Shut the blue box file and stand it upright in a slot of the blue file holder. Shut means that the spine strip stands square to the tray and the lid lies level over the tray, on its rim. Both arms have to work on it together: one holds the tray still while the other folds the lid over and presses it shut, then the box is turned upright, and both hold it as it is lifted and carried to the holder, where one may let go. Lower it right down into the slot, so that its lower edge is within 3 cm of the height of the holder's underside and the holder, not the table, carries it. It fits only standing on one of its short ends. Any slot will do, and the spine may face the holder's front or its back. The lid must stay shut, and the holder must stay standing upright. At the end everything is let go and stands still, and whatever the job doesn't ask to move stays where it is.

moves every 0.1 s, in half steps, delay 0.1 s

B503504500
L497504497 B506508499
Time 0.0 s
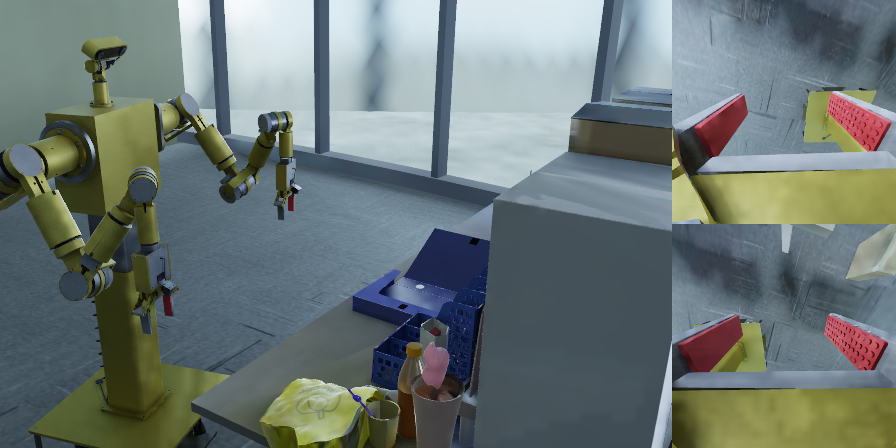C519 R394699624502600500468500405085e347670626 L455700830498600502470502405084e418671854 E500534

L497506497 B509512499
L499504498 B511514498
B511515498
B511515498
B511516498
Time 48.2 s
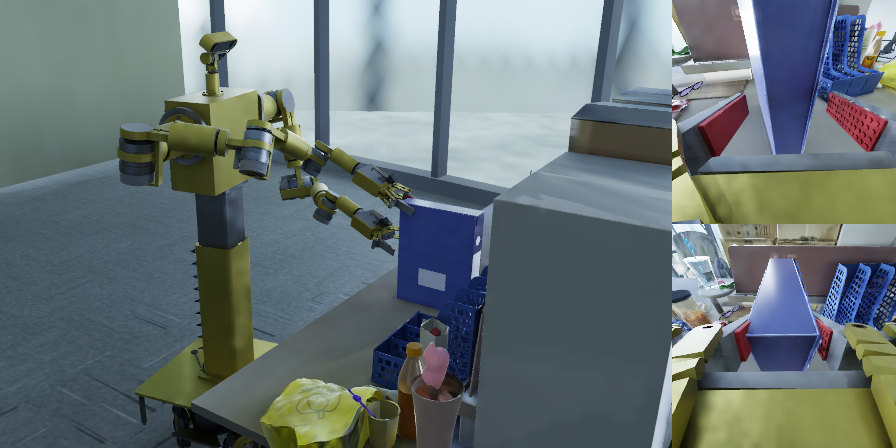C519 R561658728578541452448500415050e448597714 L555692733564525427424500434083e476682869 E500534

L503500497e514494503
L503500497e516492502
L503500497
L503502497
L503500497
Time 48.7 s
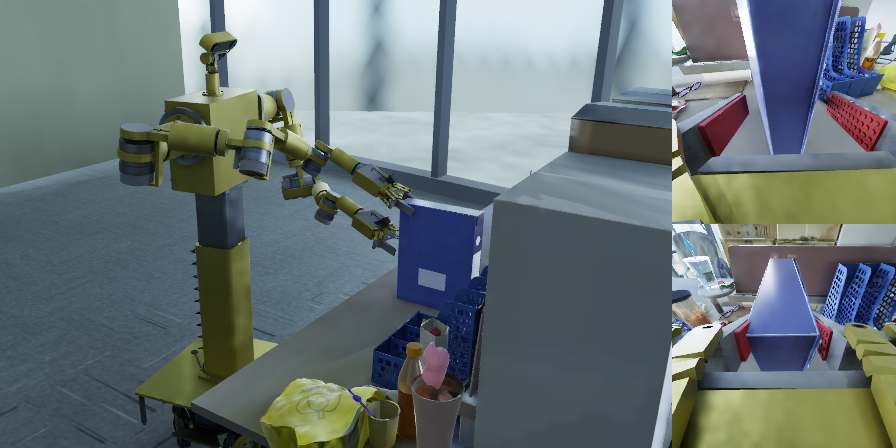C519 R561658728578541452448500415050e448597714 L555692732563524427424500434083e478681869 E500534

L503500497
hold
hold
hold
hold
L500500500500500500467
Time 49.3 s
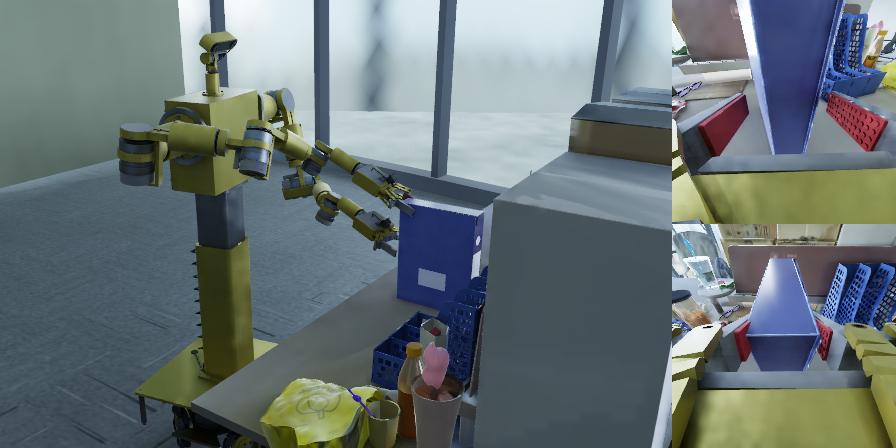C519 R561658728578541452448500415050e448597714 L556692732564525427424500434083e478681869 E500534

L500500500500500500467
L500500500500500500476
L500500500500500500494
L500500500500500500494
L500500500500500500494
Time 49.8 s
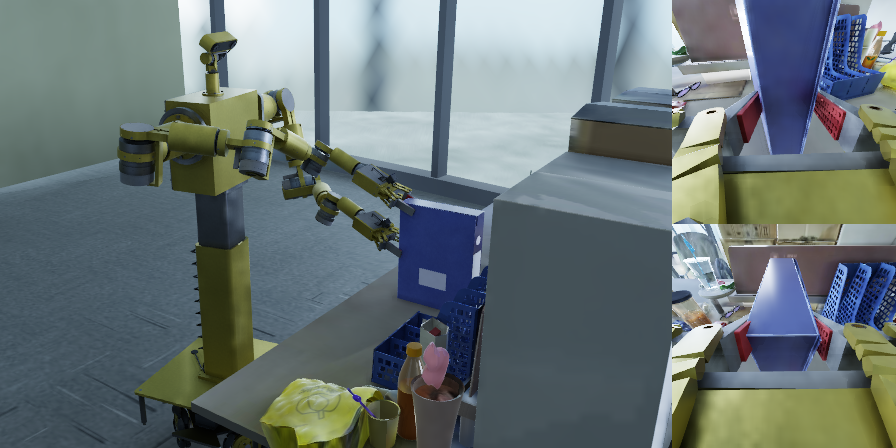C519 R561658729578541452448500415049e448596714 L556692731563525427424500435056e479680869 E500534

R500488500 L500488500500500500504
R500476500 L500476500
R500472500 L500472500
R500472500 L500472500
R500474500 L499472498
R500472500e492470507 L499472498
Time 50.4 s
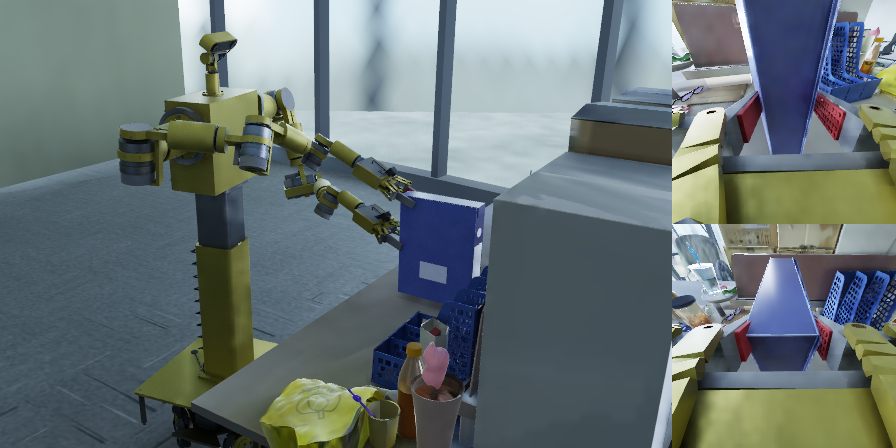C519 R561651729578541452448500415049e447593714 L556686731563525427424500434056e480679868 E500534

R500484500e493476509 L500482500
R502480499 L500482500
R500476500 L500476500
R500472500 L499472498
R500472500 L499472498
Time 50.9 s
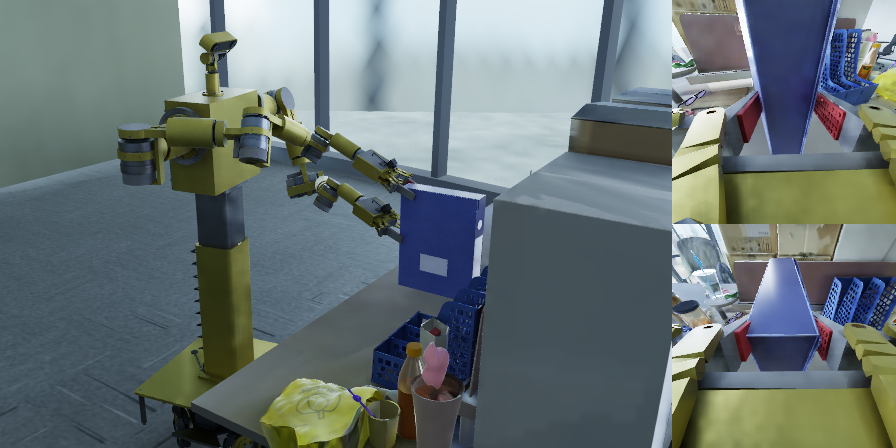C519 R561645729578541452448500415049e446587715 L556679731563525427424500435056e483677867 E500534

R500472500 L500472500
R500472500e490470508 L500472500e500498494
R500484500e492476512 L499484498e493502494
R500480500 L500484500
R500476500 L500476500
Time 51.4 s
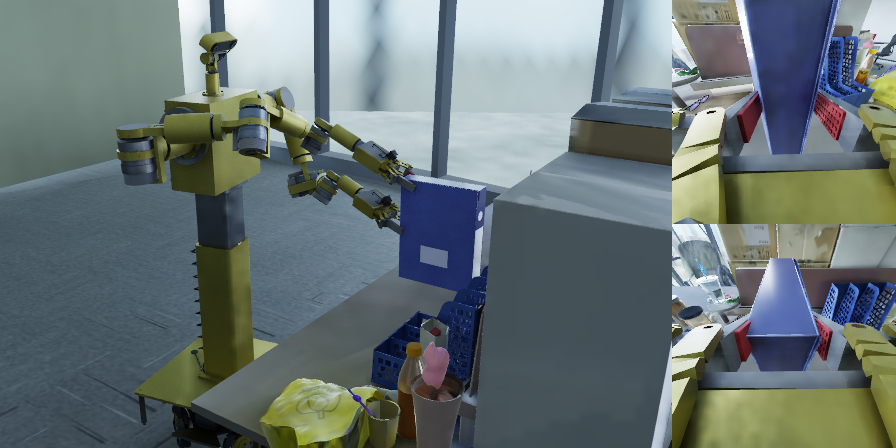C519 R561639729578541452448501415049e444582716 L556674731563525427424500435056e484676867 E500534

R500472500 L500472500
R500472500 L500472500
R500472500 L499472498
R500472500e487474512 L499472498
R502484499e490478513 L498484501
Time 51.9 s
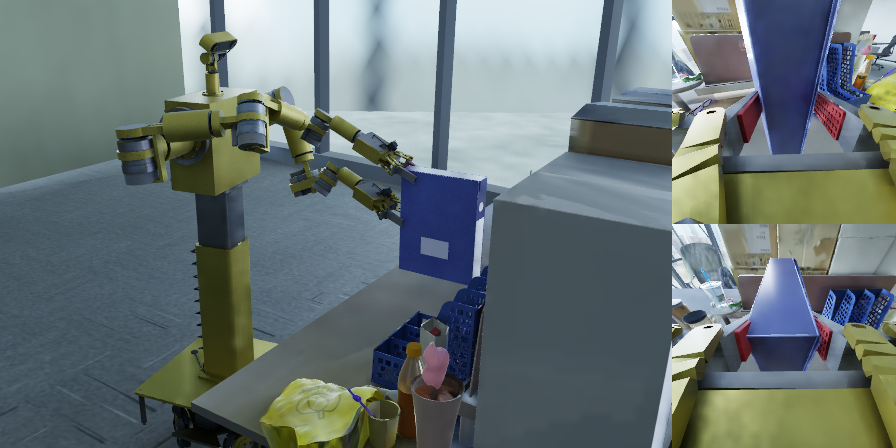C519 R561631728578541452448500415049e443579716 L556666731563525427424500435056e486674865 E500534

R502492499 L500496500
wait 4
B500495500
B500490500
B499485500
B499482500
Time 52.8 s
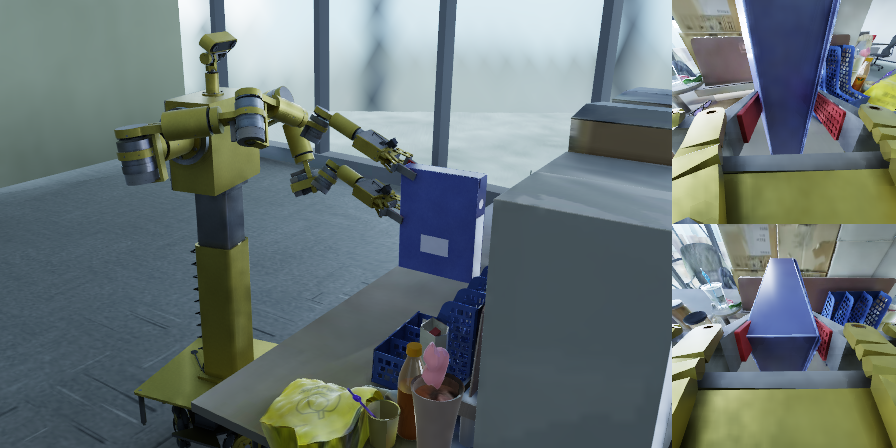C519 R561631727578541452448500415049e441576716 L555665730563525427424500434056e486673863 E500534

B498481500
B498481500
B498481500
B498482500
B498482500
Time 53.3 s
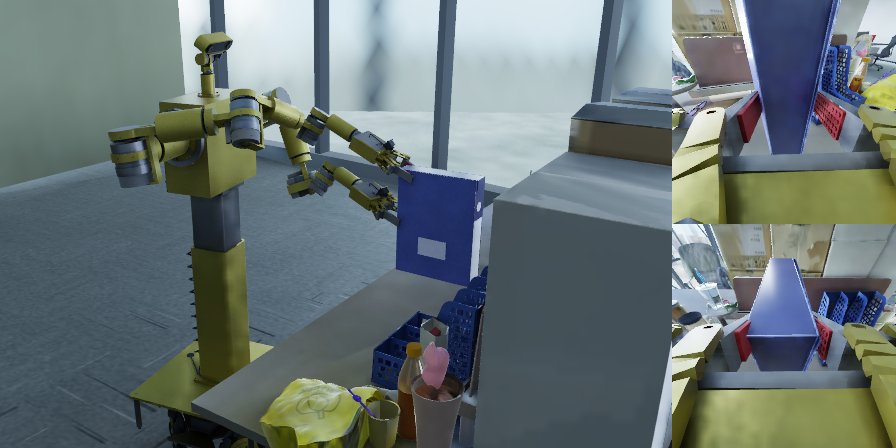C519 R558631722578541452448500415049e439576710 L553665724563525427424500434056e483673858 E500534

B498482500
B498481500
B498481500
B498481500
B498481500
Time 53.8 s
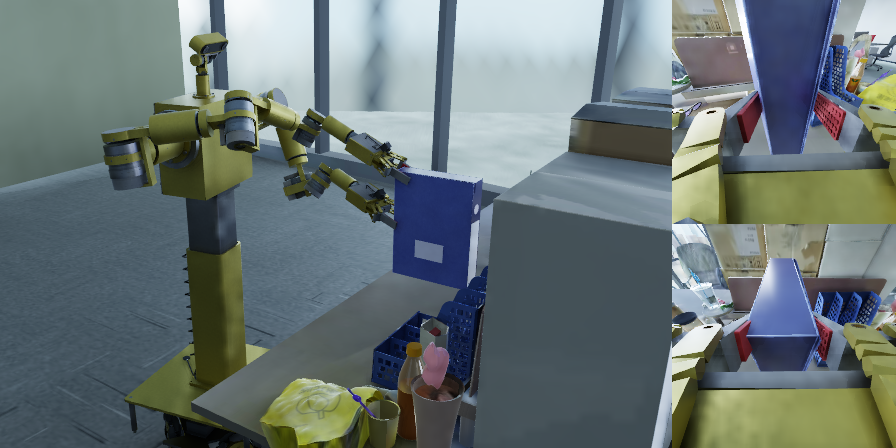C519 R555631716578541452448500415049e436576705 L550665719563525427424500434056e481673852 E500534

B498482500
B498482500
B498482500
B498481500
B497481500
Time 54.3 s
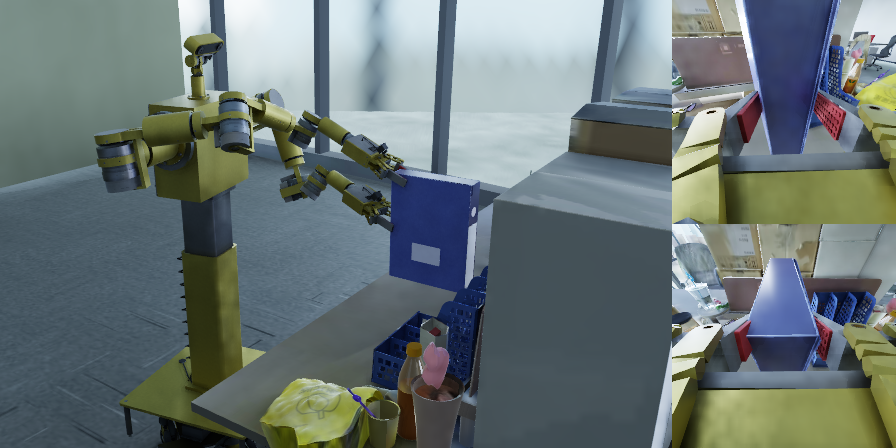C519 R552631711578541452448500415049e433576699 L547665713563525427424500434056e478673847 E500534

B497481500
B498481500
B498481500
B498481500
B498481500
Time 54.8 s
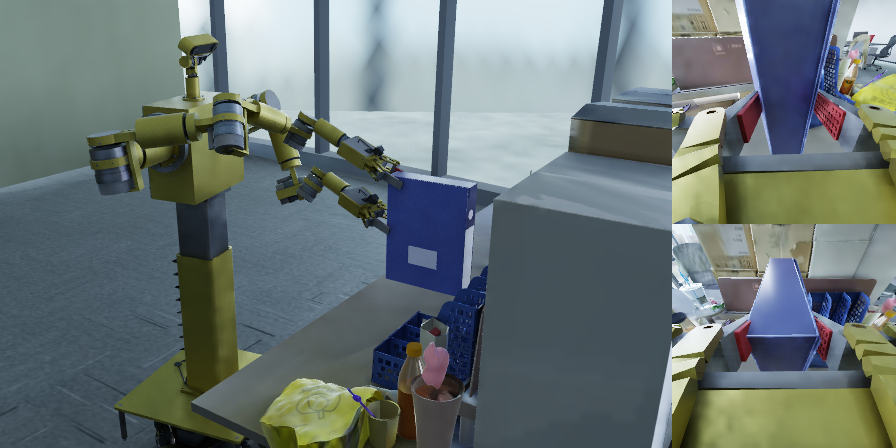C519 R549631705578541452448500415049e430576694 L544665708563525427424500434056e475673841 E500534

B498481501
B498482501
B498482500
B498482500
B498481500
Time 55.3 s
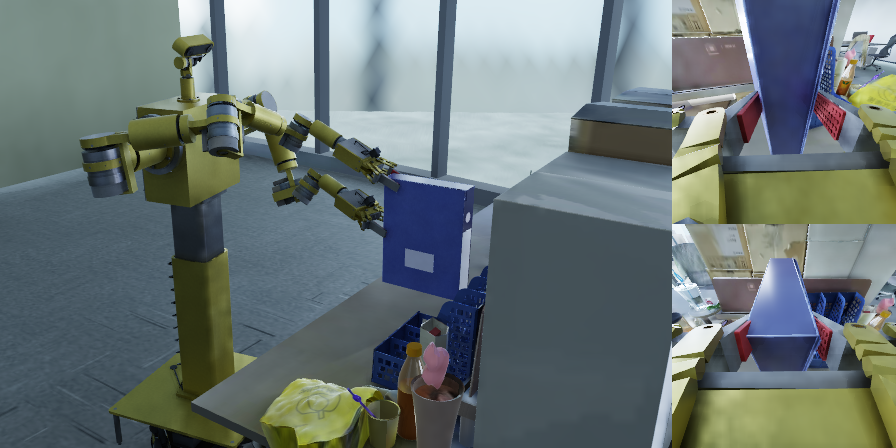C519 R547631700578541452448500415049e427576688 L541665702563525427424500434056e472673836 E500534

B498481500
B498481500
B498481500
B498482500
B497482500
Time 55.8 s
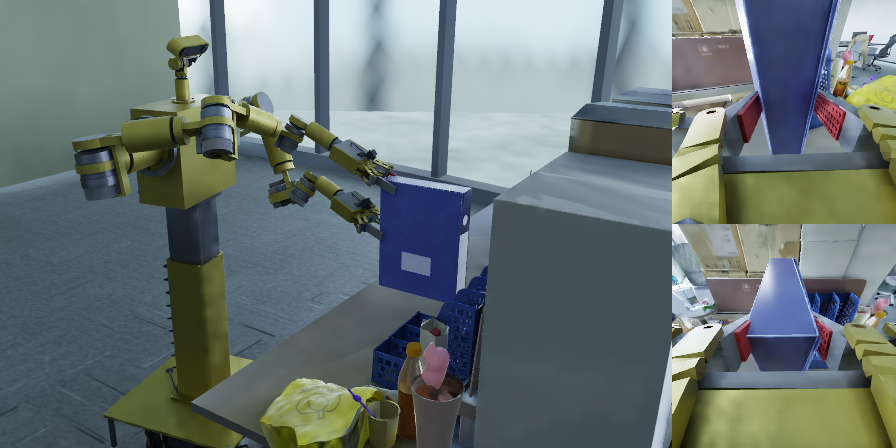C519 R544631694578541452448500415049e425576683 L539665697563525427424500434056e470673831 E500534

B497482500
B497481500
B498481500
B498481500
B498481500
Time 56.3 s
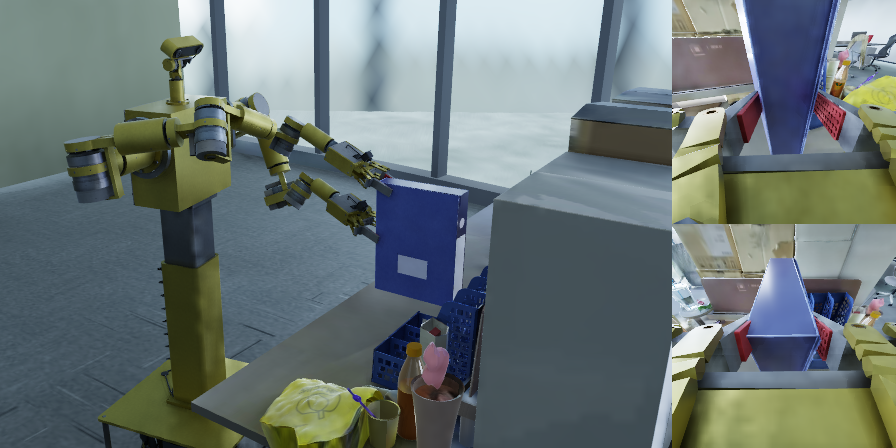C519 R541631688578541452448500415049e422576677 L536665691563525427424500434056e466673825 E500534

B498481500
B498481500
B498481500
B498482501
B498482500
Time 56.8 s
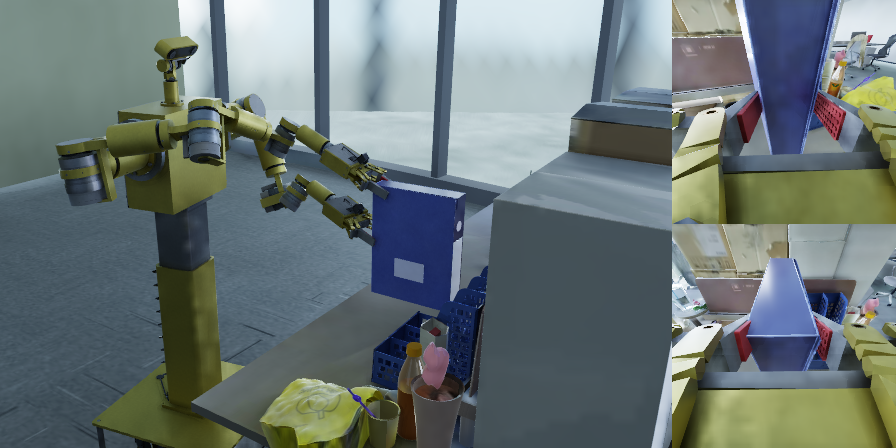C519 R538631683578541452448500415049e419576671 L533665685564525427424500434056e464673819 E500534

B498482500
B498481500
B498481500
B498481500
B498481500
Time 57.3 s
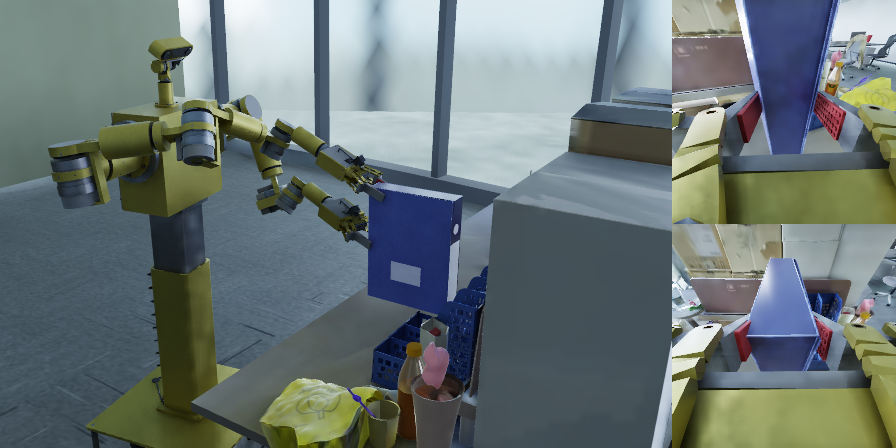C519 R536631678578541452448500415049e416576666 L530665680564525427424500434056e461673814 E500534

B498482500
B498482500
B498482500
B498481500
B498481500
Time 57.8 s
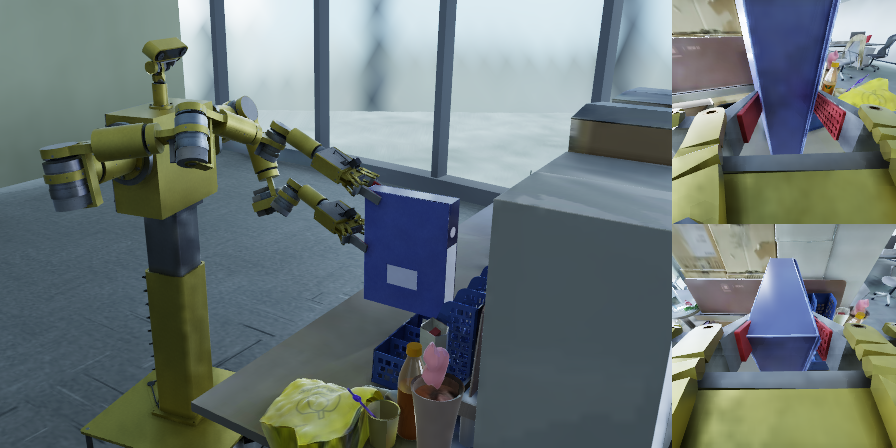C519 R533631672578541452448500415049e413576661 L527665674564525427424500434056e458673808 E500534

B498486500
B498491500
hold
hold
hold
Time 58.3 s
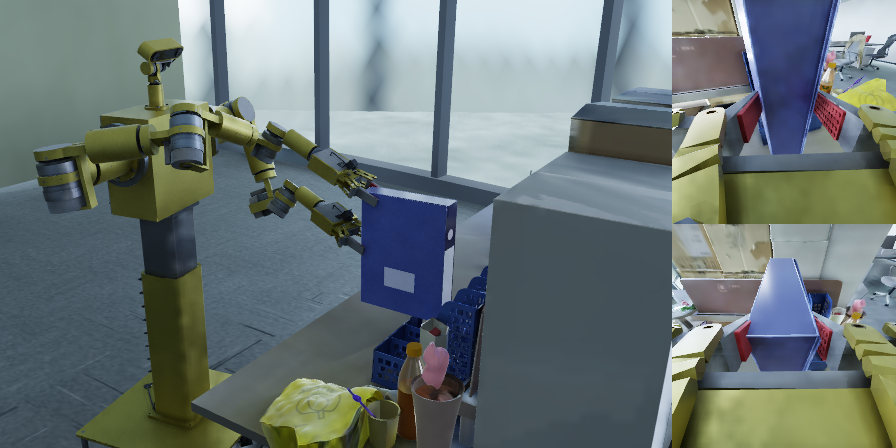C519 R531631669578541452448500415049e412576657 L526665671564525427424500434056e457673805 E500534

hold
B504498500
B509497500
B514496501
B517496501
B519496500
B519496500
B519496500
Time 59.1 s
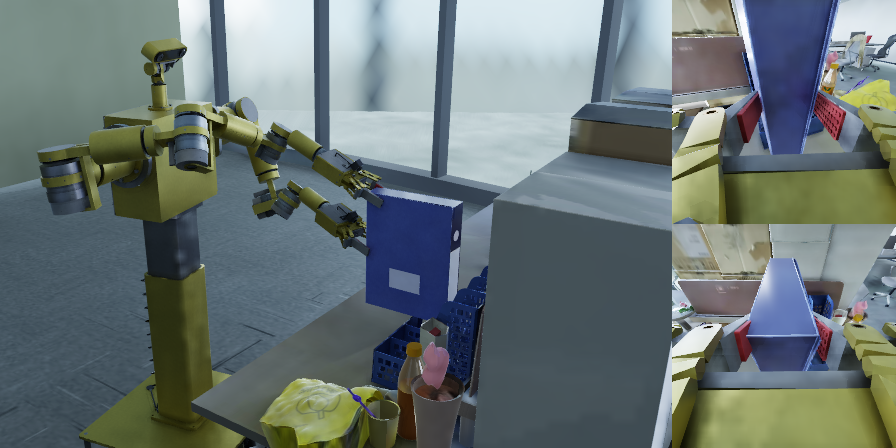C519 R535631666578541453448500415049e416576654 L530665669564525427425500434056e461673802 E500534

B518496500
B518496500
B518496501
B518496501
B519495500
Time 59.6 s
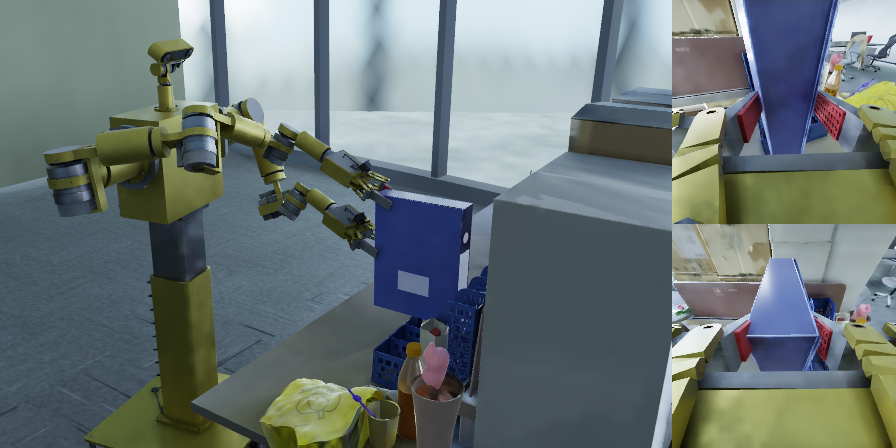C519 R541631663578541453448500415049e421576651 L535665665564525427425500434056e466673799 E500534

B519495500
B519495500
B519496500
B518496500
B518496500
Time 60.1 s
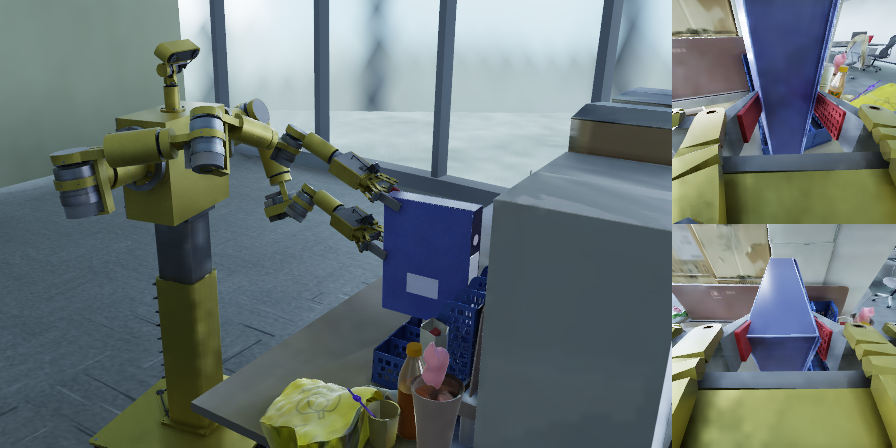C519 R546631659578541453448500415049e427576648 L541665662564525427425500434056e471673795 E500534

B518496500
B518496500
B519496501
B519496501
B519496500
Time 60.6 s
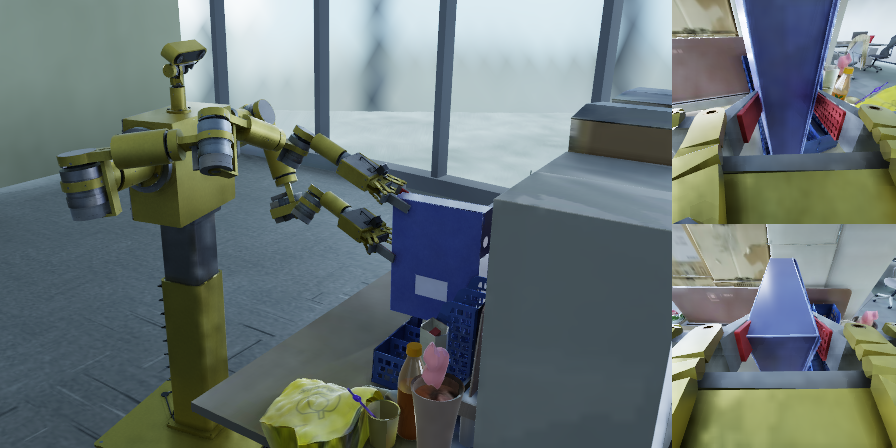C519 R551631656578541453448500415049e432576644 L546665659564525427425500434056e477673792 E500534

B519495500
B518495500
B518495500
B518496500
B518496501
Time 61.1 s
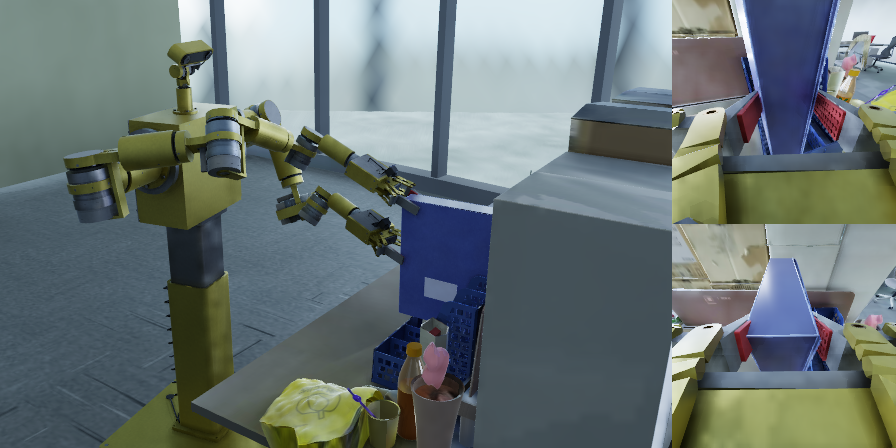C519 R556631653578541453448500415049e437576641 L551665655564525427425500434056e481673789 E500534

B519496500
B519496500
B514497500
B509498500
hold
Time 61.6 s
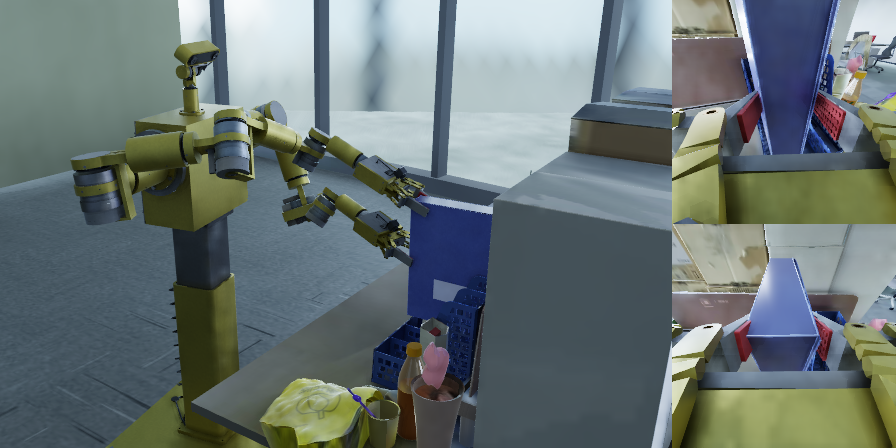C519 R561631650578541453448500415049e442576638 L556665652564525427425500434056e486673786 E500534

hold
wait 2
R504504500 L504504499
R510508498497500499490 L509506496497500499500
R510510498 L513508495
R510508498 L513510495
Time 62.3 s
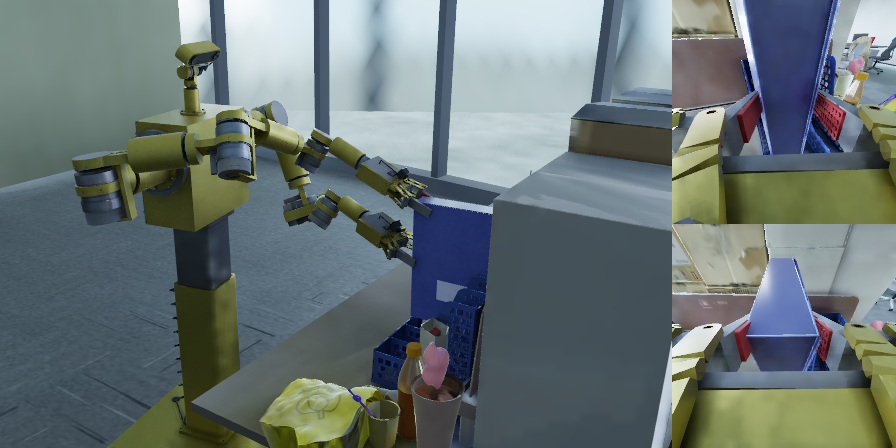C519 R563631649578540452448500415049e443578638 L558666651564523426424500435056e487673786 E500534

R506516500 L506516498
R503524501 L502524499
R500528500 L503528501
R500528500 L501528502
R498528501 L499526503
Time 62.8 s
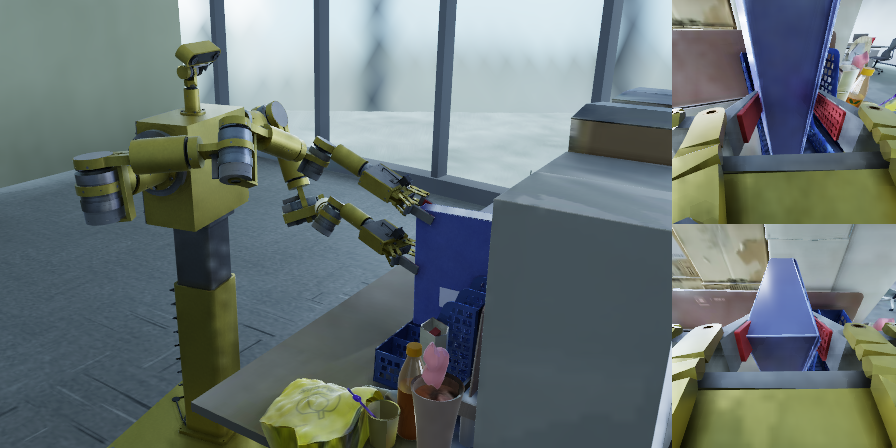C519 R564637649578540452448500415049e444581639 L559671651564523427425500434056e485675786 E500534

R496528501 L497528503
R496528501 L496528501
R496526501 L498530501
R498518501 L499520503
R501518502 L499518503
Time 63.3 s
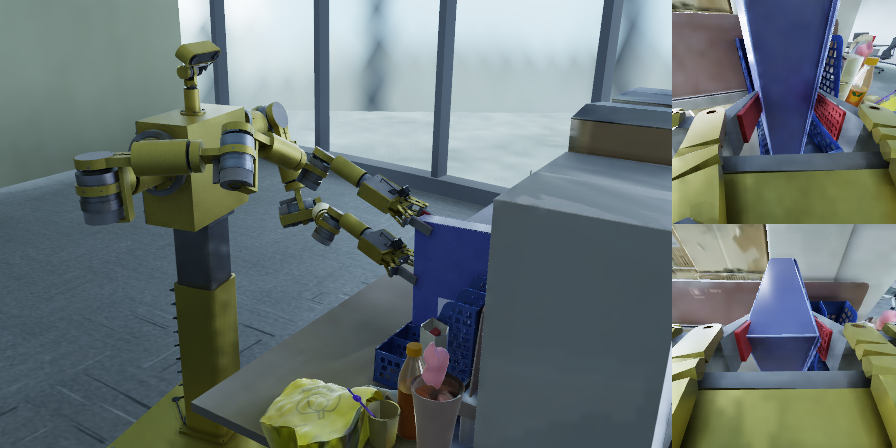C519 R563643649578540452448500415049e445585639 L558678651564523426424500434056e482677787 E500534

R501520502 L500520500
R500520500e508524493 L500520500
R500520500e507524491 L500520500
R498522501 L500518500
R497516499 L500516500
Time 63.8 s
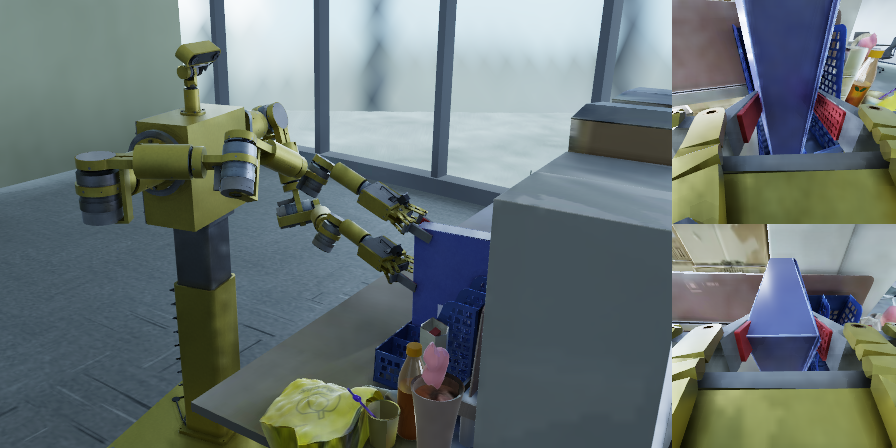C519 R564648649578540452448499415049e446588638 L558683651564523427425500434056e481678788 E500534

R500514500 L501514502e505500507
R500512500 L501512502e507500508
R500510500 L499510498
R500510500 L500510500
R500510500e504518494 L500510500
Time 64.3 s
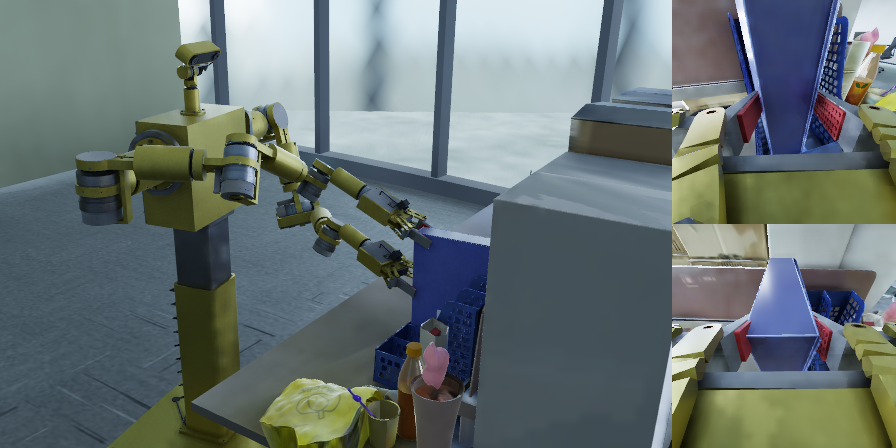C519 R563652649578540452448499415049e447591638 L558686651564523427425499434056e480679788 E500534

R500508500e506518493 L500508500
R500510500 L500508500
R500506500 L500506500
R500506500 L500506500
R500506500 L500506500
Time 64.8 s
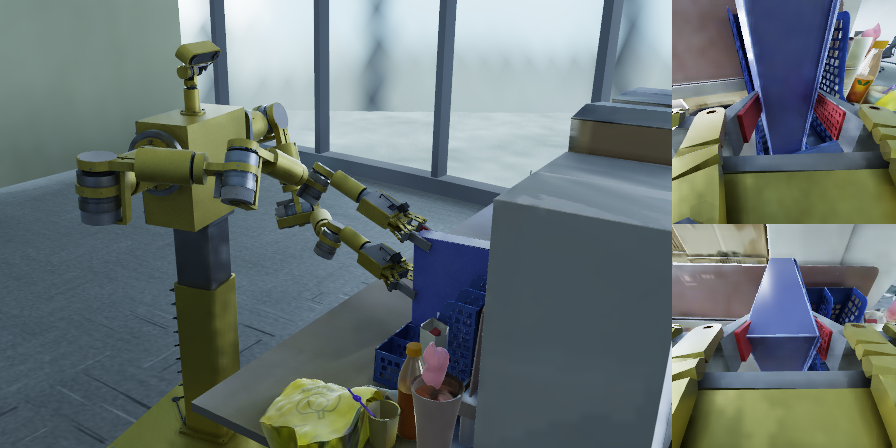C519 R563653649578540452448500415049e448593637 L558688651564523426424500434056e480679788 E500534

Le509498507
R500502500 L501504502e509498507
R500504500 L500504500
R500506500 L500506500
R500504500 L500506500
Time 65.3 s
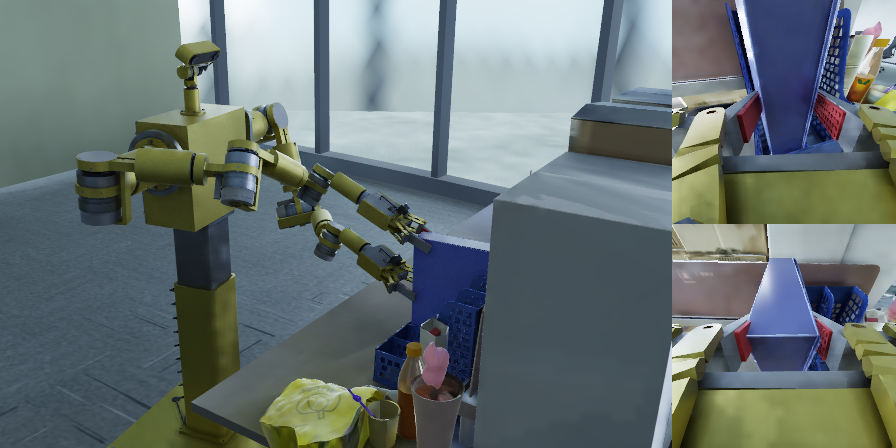C519 R563655649578540452448499415049e448594637 L558689651564523427425499434056e480679788 E500534

R500504500 L500504500
R500506500e503514497 L500504500
R500506500e503514497 L500506500
R501508502 L500506500
R500506500 L500504500
